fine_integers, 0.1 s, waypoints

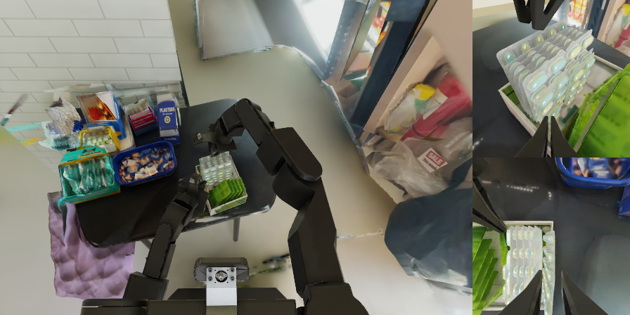R 538 47 129, -14 40 -90, 94 34 0, 19. L 447 76 71, 78 -42 -47, -47 -88 0, 2. Camera 6 -12 1155, 45 -2 -89, 0 -100 2
53843,4702,12857,-15836,-22583,-3602,1864,44712,7588,7054,24225,-5988,14546,249

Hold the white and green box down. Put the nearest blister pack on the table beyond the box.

53720,4942,11800,-15826,-22568,-3503,1892,44541,7688,6768,24390,-6015,14359,204
